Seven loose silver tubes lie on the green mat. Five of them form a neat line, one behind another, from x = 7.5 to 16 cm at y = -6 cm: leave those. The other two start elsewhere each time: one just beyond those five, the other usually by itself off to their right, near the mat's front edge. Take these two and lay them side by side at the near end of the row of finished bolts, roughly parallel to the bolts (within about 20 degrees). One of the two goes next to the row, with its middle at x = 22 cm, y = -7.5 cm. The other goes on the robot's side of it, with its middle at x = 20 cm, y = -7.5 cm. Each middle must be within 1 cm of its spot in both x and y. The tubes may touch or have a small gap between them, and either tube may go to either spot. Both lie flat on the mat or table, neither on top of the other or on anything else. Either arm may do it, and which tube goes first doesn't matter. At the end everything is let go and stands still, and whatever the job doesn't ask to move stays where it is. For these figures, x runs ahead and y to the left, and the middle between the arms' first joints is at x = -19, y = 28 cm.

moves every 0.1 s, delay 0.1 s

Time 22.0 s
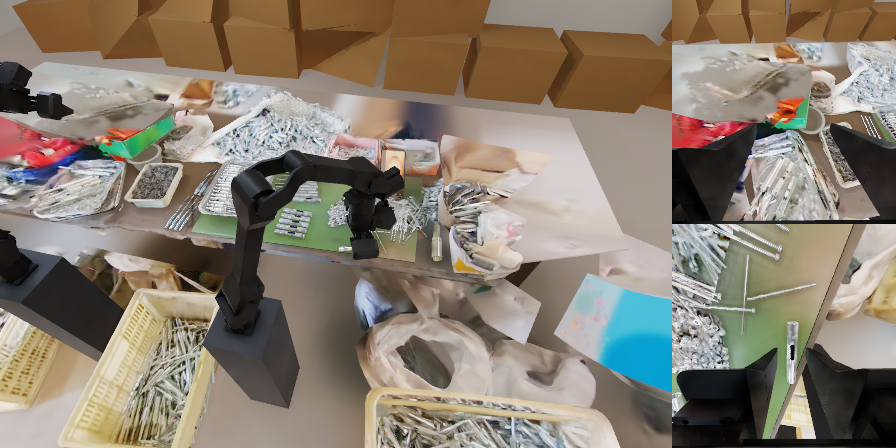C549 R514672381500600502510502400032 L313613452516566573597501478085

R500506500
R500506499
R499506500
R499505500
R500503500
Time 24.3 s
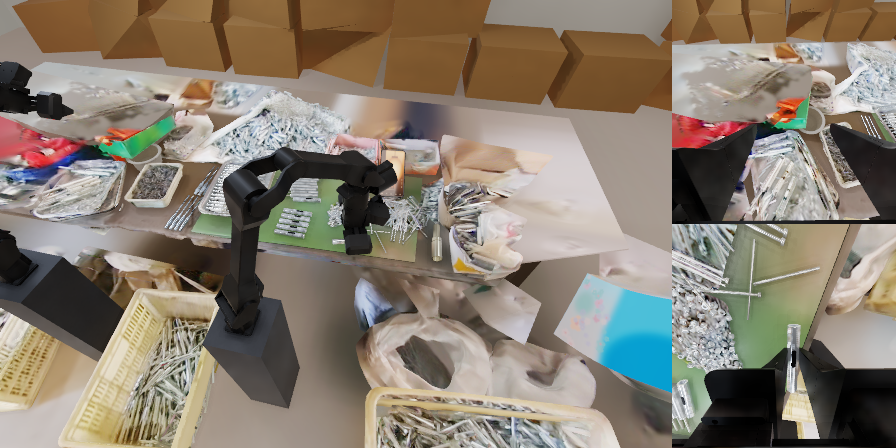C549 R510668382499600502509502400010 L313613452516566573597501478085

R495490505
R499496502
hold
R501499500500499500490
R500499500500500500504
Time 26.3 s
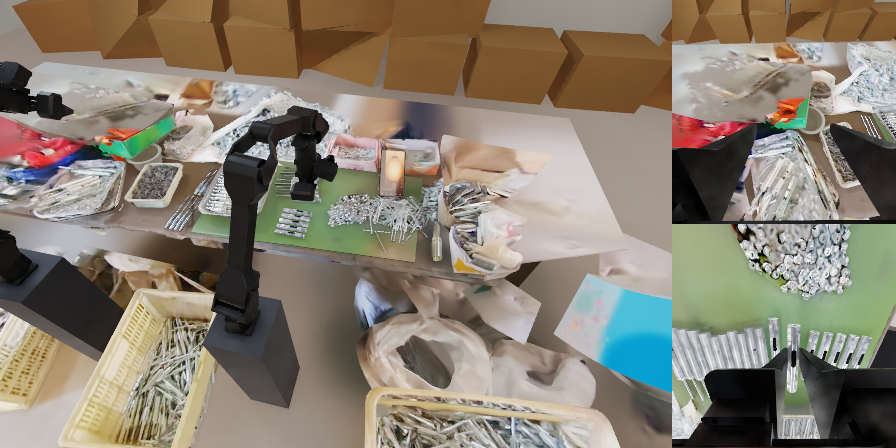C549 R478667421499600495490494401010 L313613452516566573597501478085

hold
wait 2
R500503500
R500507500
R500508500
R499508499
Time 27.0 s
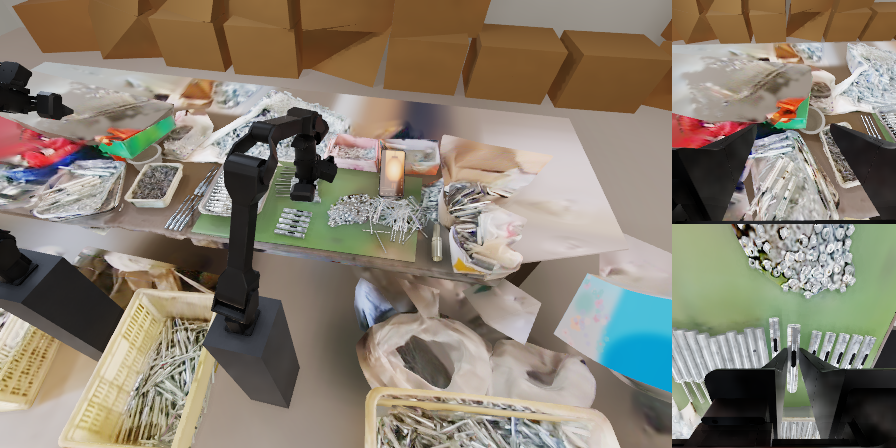C549 R478668421499600494490494401010 L313613452516566573597501478085

R500506500
R500506500
R500505500
R500505500
R500505500
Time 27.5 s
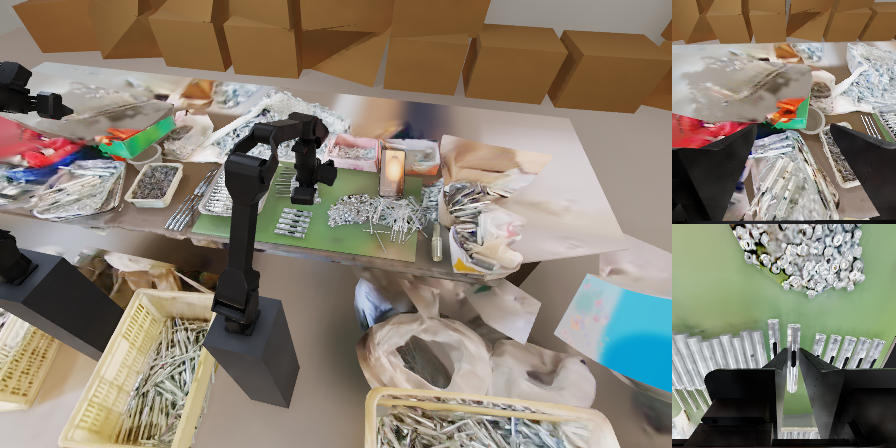C549 R478671421499600494490494401010 L313613452516566573597501478085

R499505499
R500505500
R500505500
R500505500
R499505499
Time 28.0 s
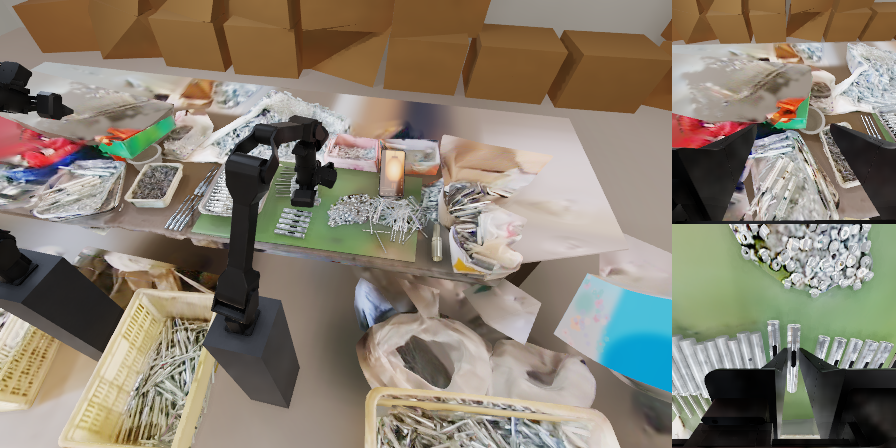C549 R478674421499600494490494401010 L313613452516566573597501478085

R500504499
R500503499
R500503500
R499504500
R500502500500500500514
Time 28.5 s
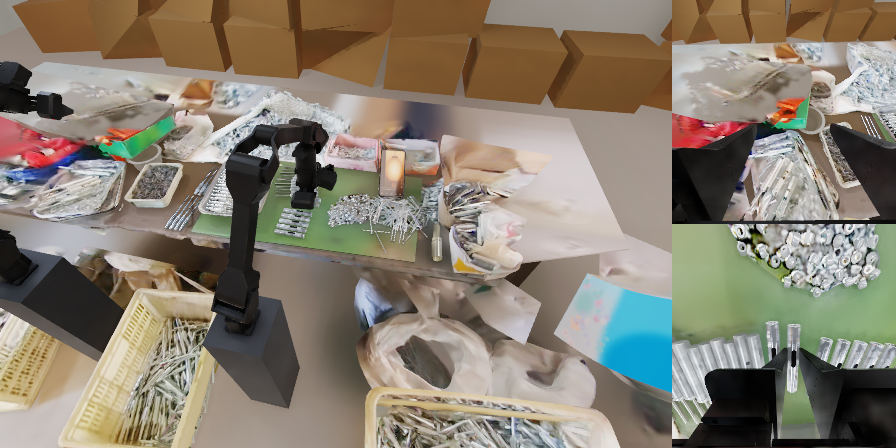C549 R478676421499600494490494401010 L313613452516566573597501478085

R500501500500500500508
hold
R500501499500500500495
R500500500
hold
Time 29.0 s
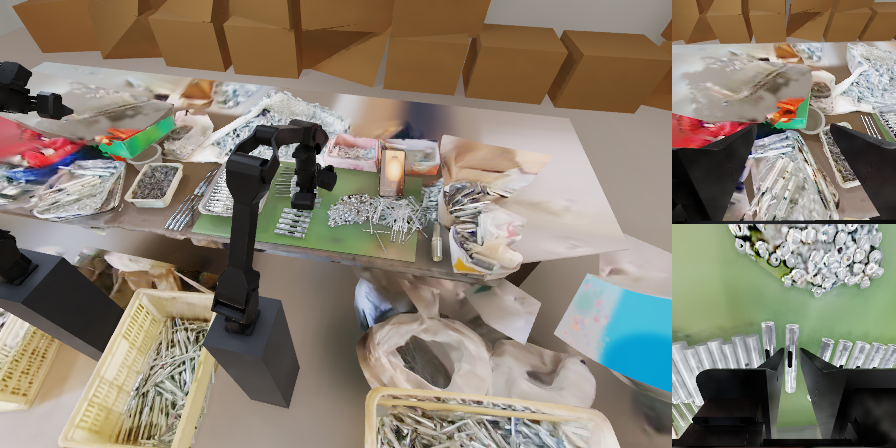C549 R478676421499600494490494401017 L313613452516566573597501478085

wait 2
R500497500
R500495500
R500489499
R500484499
R500473499500500500533
R500465499500500500533
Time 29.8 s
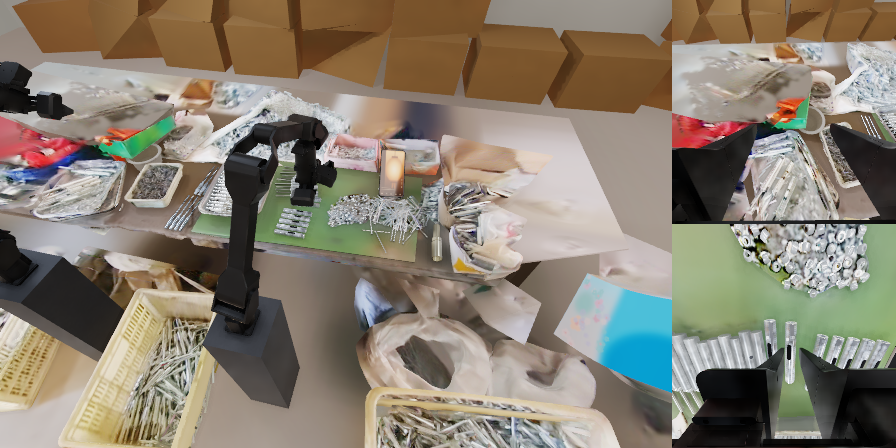C549 R478671421499600495490495401023 L313613452516566573597501478085

R500465500500500500519
R499469500
R500479500
R500487499
R500495499
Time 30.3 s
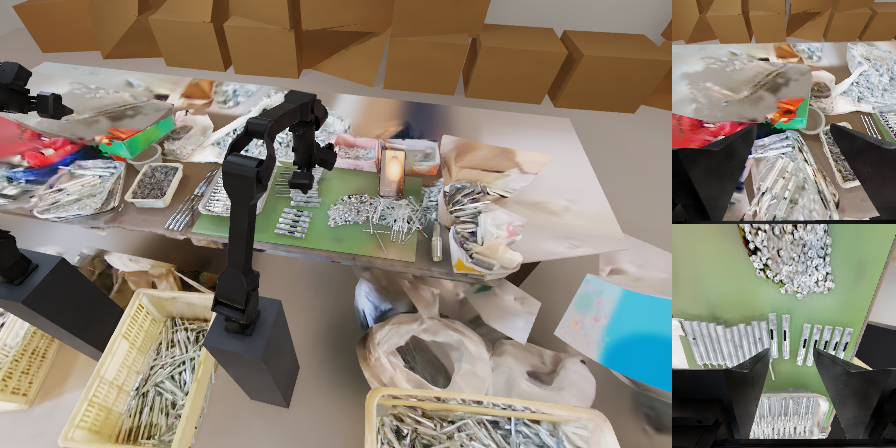C549 R478657421499600494490494401049 L313613452516566573597501478085

hold
hold
hold
hold
hold
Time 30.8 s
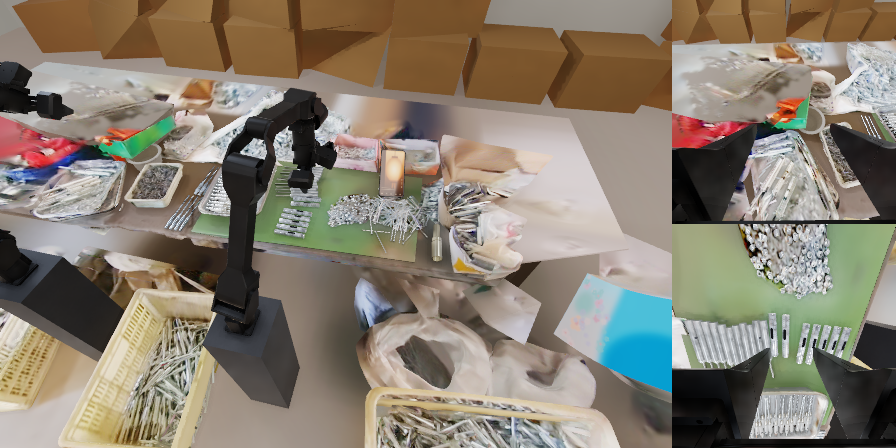C549 R478656421499600494490494401049 L313613452516566573597501478085

hold
hold
hold
hold
hold
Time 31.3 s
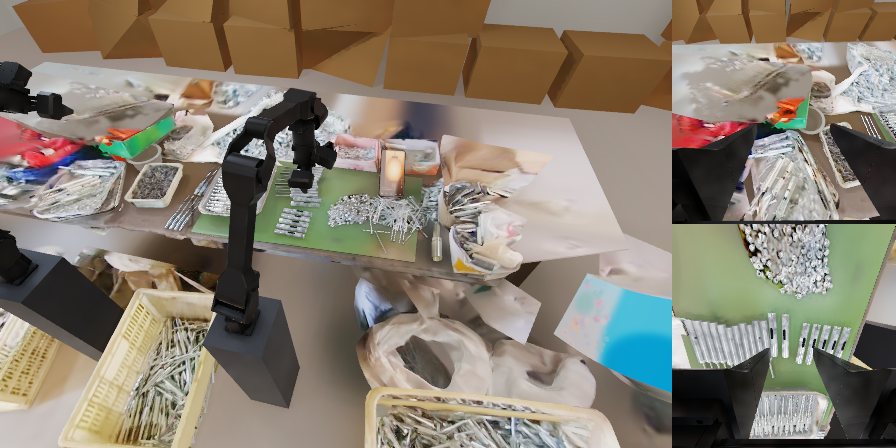C549 R478656421499600494490494401049 L313613452516566573597501478085

hold
hold
hold
hold
hold
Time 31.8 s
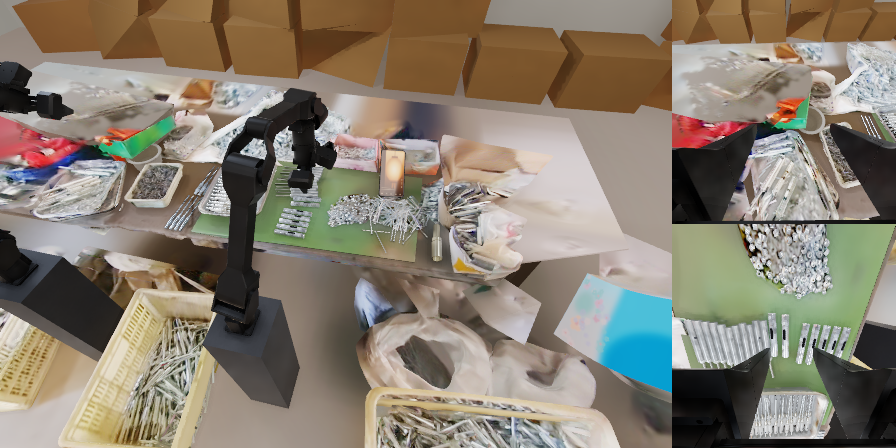C549 R478656421499600494490494401049 L313613452516566573597501478085

done
